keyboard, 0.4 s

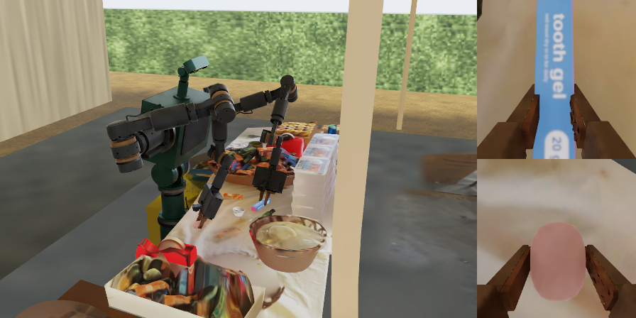R -156 888 1685, -41 91 -11, -27 -1 96, 37. L 107 887 1880, -28 87 -41, -82 1 57, 17. Camera 906, 0 34 94, 100 0 0

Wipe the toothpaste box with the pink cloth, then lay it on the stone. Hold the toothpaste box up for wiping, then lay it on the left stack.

R> x20 L> r1 x14
